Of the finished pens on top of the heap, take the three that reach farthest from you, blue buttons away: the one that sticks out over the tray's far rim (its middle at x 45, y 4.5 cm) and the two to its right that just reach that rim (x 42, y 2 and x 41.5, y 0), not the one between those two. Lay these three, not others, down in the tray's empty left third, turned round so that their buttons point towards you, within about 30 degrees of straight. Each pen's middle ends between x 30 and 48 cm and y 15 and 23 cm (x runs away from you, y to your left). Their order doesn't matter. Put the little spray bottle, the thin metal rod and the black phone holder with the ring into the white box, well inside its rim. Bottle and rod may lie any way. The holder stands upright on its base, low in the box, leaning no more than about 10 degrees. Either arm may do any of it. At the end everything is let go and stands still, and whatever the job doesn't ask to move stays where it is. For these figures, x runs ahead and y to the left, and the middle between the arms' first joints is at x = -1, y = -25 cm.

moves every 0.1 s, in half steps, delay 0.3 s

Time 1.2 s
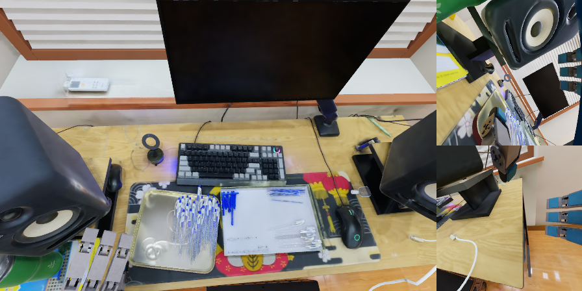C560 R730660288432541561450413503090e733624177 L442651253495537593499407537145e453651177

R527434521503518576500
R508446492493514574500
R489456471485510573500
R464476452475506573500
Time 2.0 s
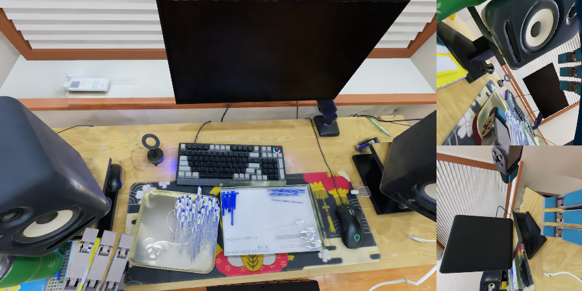C560 R733643290444475579560422518079e739620192 L442651253495537593499407537145e453651177

R388532455459498558500
R382536463458502548500
R379542471456504538500
R377542477457506528500
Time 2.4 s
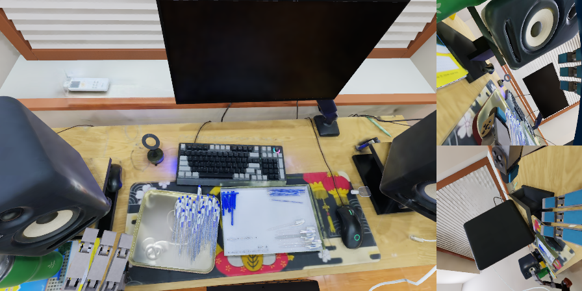C560 R715647278455474585586461534079e735624194 L442651253495537593499407537145e453651177

R375542482455510520500e458532494
R373536480457512512507e456532490
R373532478456516508507
R371522472454520506509
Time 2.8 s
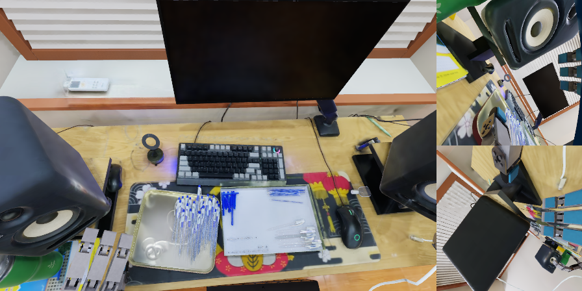C560 R689656272465492593594502535079e726632195 L442651253495537593499407537145e453651177

R369518464448522504507
R382512457444526506508
R392508453438534505506
R410506452434534503507
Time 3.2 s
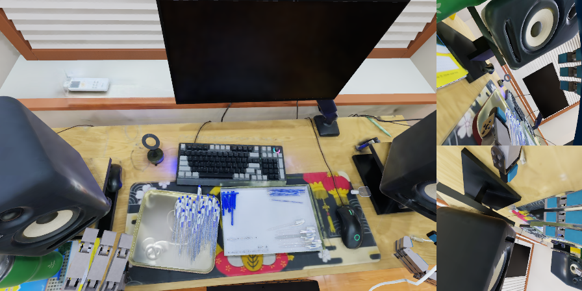C560 R661663267479525594597518517086e716639193 L442651253495537593499407537145e453651177

R428504455434534503506
R440500459436536503507
R446496462436536505506
R447488466438534507507
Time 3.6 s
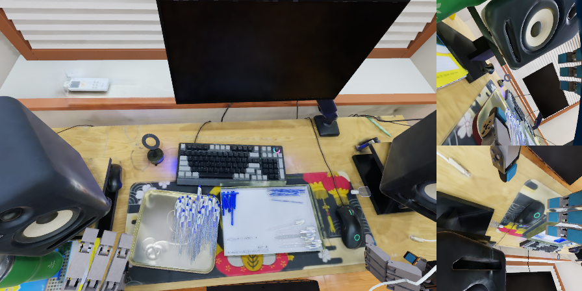C560 R638665257499568573596521482095e704644192 L442651253495537593499407537145e453651177

R445480468438534509505
R455480474450528508505
R467482483466520506500e462508492
R484490493484510503500e474504495
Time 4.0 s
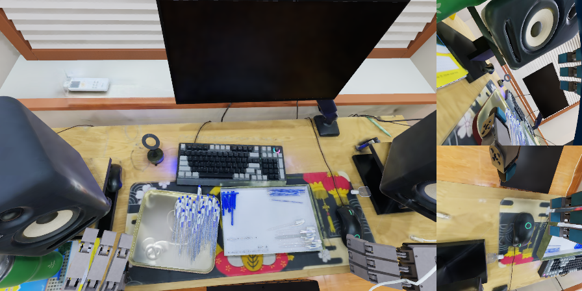C560 R625664248511597521583502445103e695646191 L442651253495537593499407537145e453651177

R496498500
hold
hold
R494508490500502504500
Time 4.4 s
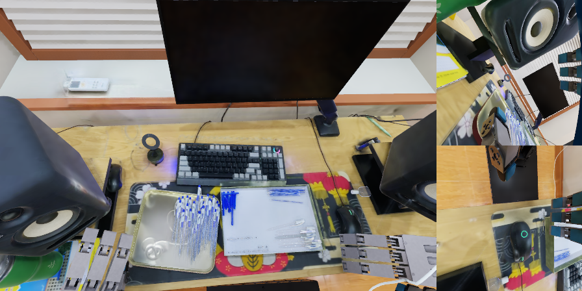C560 R619661244509600499576492436106e689648190 L442651253495537593499407537145e453651177

R487516481498504506500
R477526469496504510500
R470532461497506514500
R470536455495508514500
R470536455495508514500
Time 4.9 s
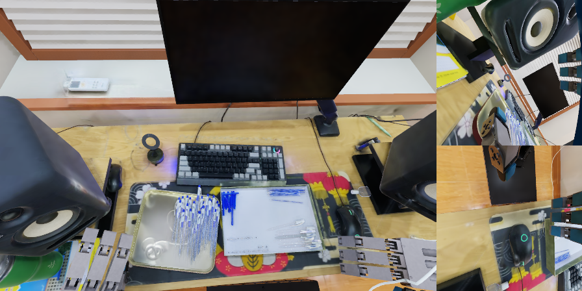C560 R618663243506600498575494434106e688648186 L442651253495537593499407537145e453651177

R472536461495506512500
R476536465496506510500e502490454
R487526479496504506500e515494477
R498518492
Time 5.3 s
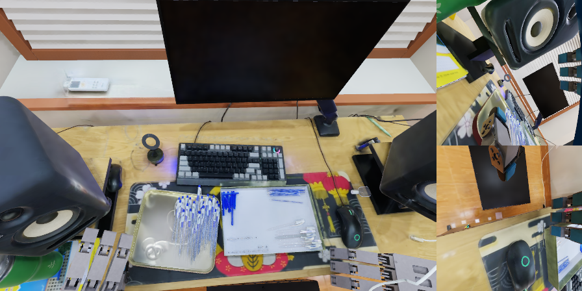C560 R611671233495600497572501430107e683648170 L442651253495537593499407537145e453651177

R500508500
hold
hold
hold
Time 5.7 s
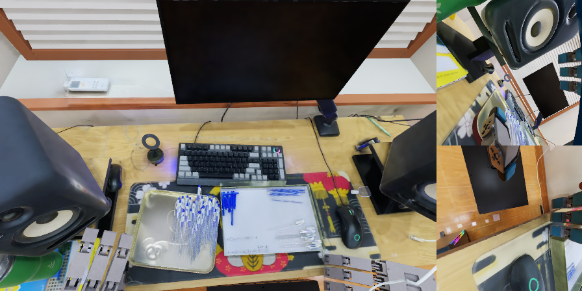C560 R608676230491599495570502429107e684647165 L442651253495537593499407537145e453651177

R502492500
R502486500
R512494511502486496500
R521502521502474494500
R515506519502486498500
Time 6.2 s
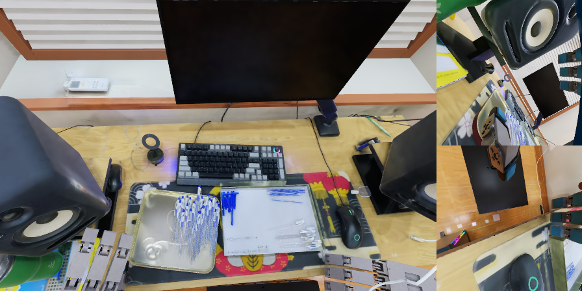C560 R608675230491599494570502429107e684647166 L442651253495537593499407537145e453651177

R506510508
R500508500
hold
hold
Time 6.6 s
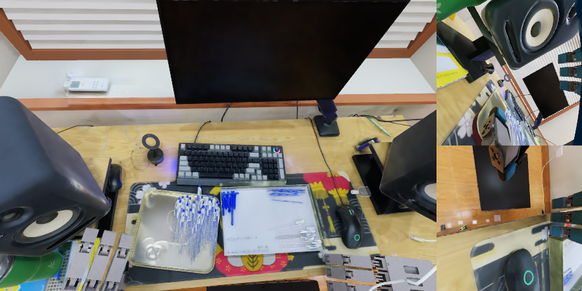C560 R611676232494600495578502437107e687648175 L442651253495537593499407537145e453651177

hold
R502500500
hold
R504502500
R506504498
R506504496
R506504496
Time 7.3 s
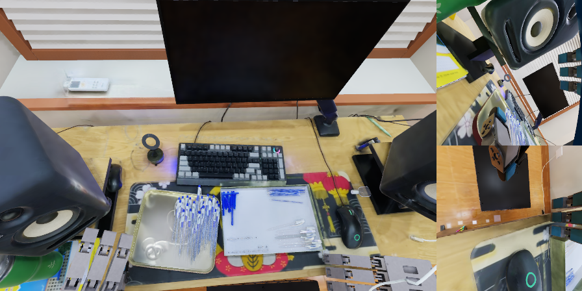C560 R611676232493600494578502437107e687648175 L442651253495537593499407537145e453651177

R504504492
R501504488
R501502488
R501500488
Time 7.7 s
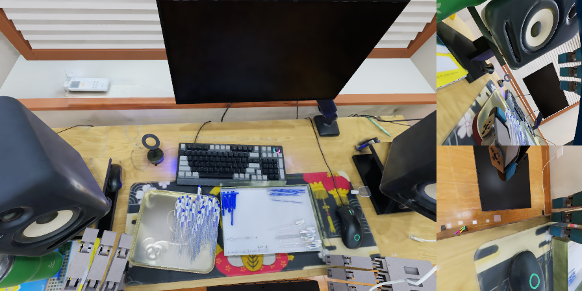C560 R612677232493600495578502437107e688648174 L442651253495537593499407537145e453651177

R501500488
R500500490
R500500492
R500500492
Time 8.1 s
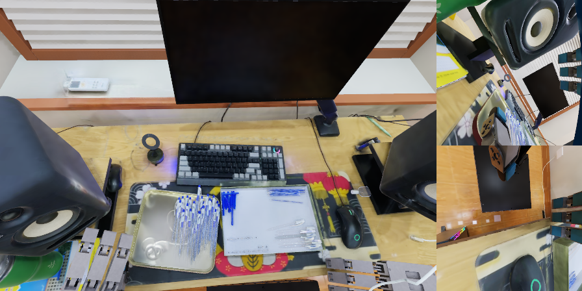C560 R612677229493600495577502437108e688647172 L442651253495537593499407537145e453651177

R500500494
R500500494
R500502494
R500504494
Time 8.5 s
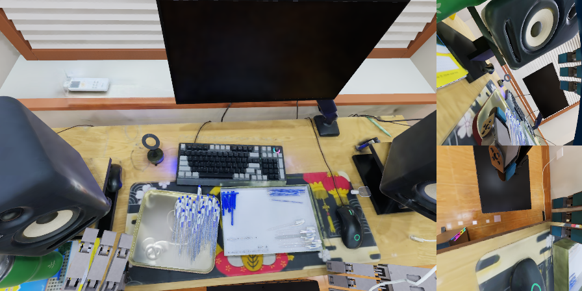C560 R612678228493600494577502437108e688647170 L442651253495537593499407537145e453651177

R500502494
R500500494
R500500494
R500500494
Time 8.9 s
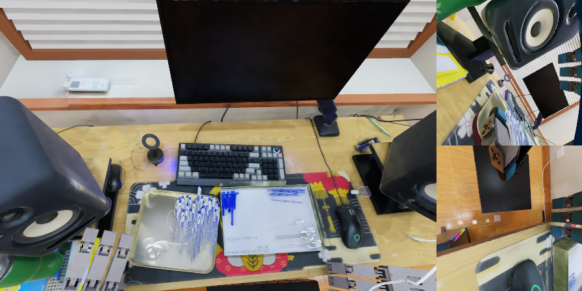C560 R612678227493600495577502437108e688647169 L442651253495537593499407537145e453651177

R500500494
R500500494
R498500494
R498500494
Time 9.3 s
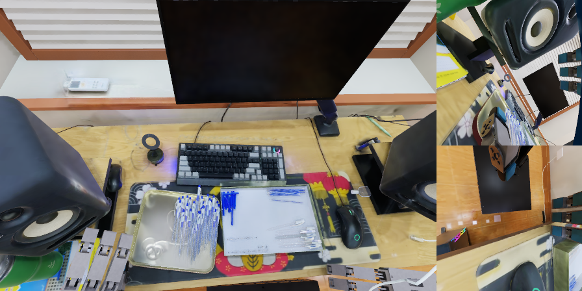C560 R612678226493600495577502437108e688647168 L442651253495537593499407537145e453651177

R500500494
hold
hold
hold
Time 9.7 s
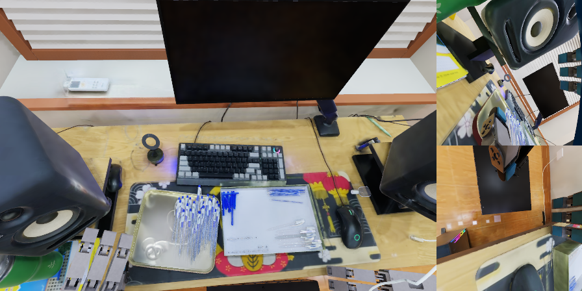C560 R612678225493600495577502437108e688647167 L442651253495537593499407537145e453651177

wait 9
R500494500
R500488500
R497488520
R494488538
R494494542500498500500
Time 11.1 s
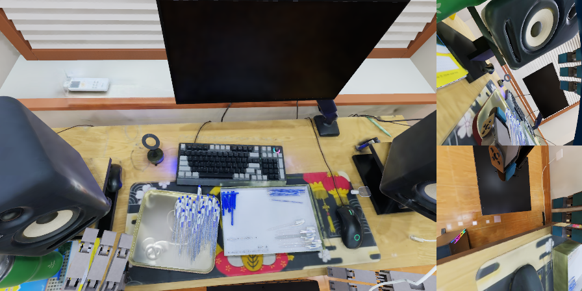C560 R612677224493600494577501437108e688647167 L442651253495537593499407537144e453651177

R496504540
R497508524
R500510506
R500506500
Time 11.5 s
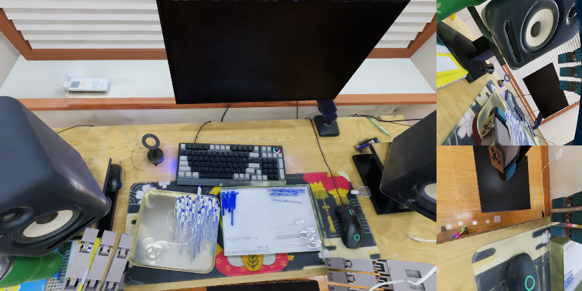C560 R611675230494600494578501437108e688648173 L442651253495537593499407537144e453651177

hold
hold
hold
R502500500
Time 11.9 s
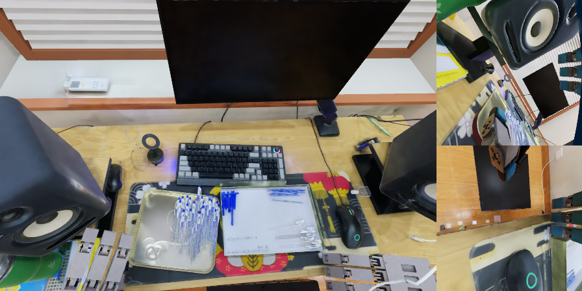C560 R611677233493600494578501438108e687648176 L442651253495537593499407537144e453651177

R502500498
R502500492
R503502486
R501504486
R501504488
R501502488
R500500490
R500500492
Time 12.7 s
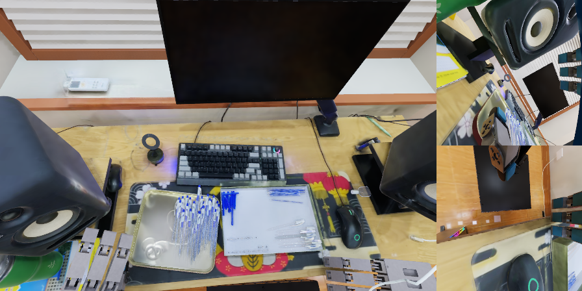C560 R612677230493600494578501438109e688648173 L442651253495537593499407537144e453651177

R498500492
R498500492
R500500492
R500500494
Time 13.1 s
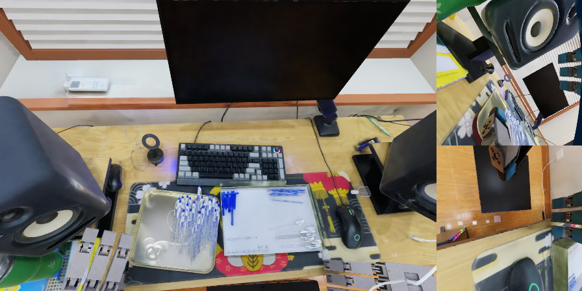C560 R612677229493600494578501437109e688647171 L442651253495537593499407537144e453651177

R500502494
R500502494
R500500494e508498500
R498500496e510498500
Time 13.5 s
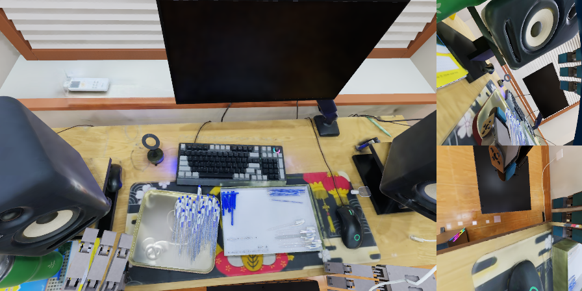C560 R611677227493600494578501437109e688647170 L442651253495537593499407537144e453651177

R500500496
R500500494
R500500494
R500500494
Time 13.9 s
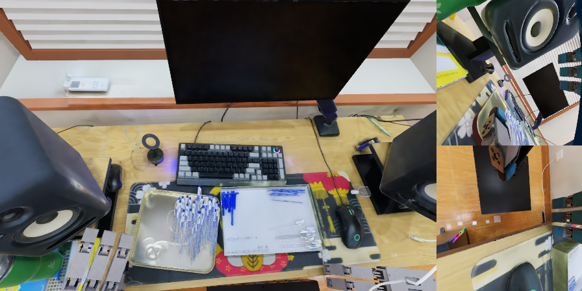C560 R611678226493600494578501437109e689647169 L442651253495537593499407537144e453651177

R500500496
R500500496
R500500494
R500500496
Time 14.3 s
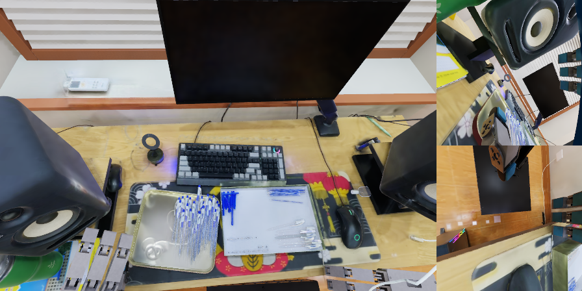C560 R611678225493600494578501437109e689647168 L442651253495537593499407537144e453651177

hold
hold
hold
hold
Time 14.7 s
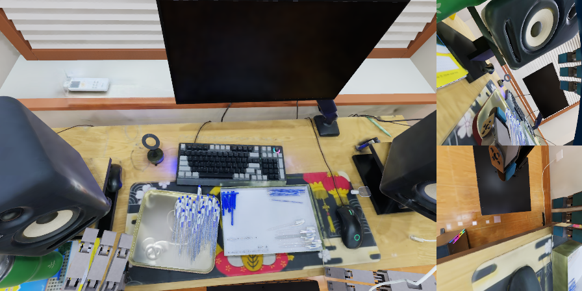C560 R611678224493600494578501437109e689647168 L442651253495537593499407537144e453651177

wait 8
R500494500
R500488500
R501486520
R502488540500498500500
R502496544500496500500
R500504542
R501510524
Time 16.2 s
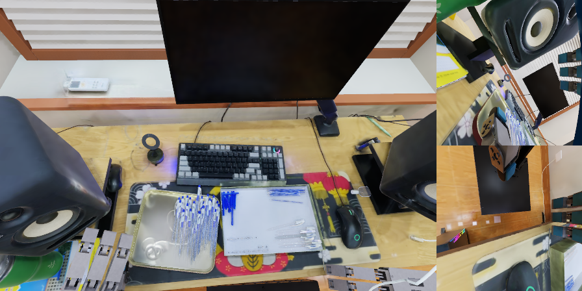C560 R611676226494600493578501438109e689647169 L442651253495537593499407537144e453651177

R500512508
R500506500
hold
hold
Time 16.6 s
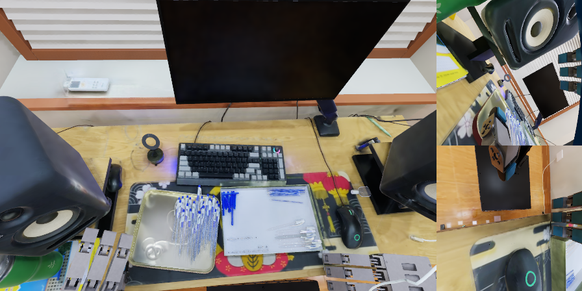C560 R612677233494600493579501439109e689648178 L442651253495537593499407537144e453651177

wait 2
R498500494
R499500486
R499500484
R499500486
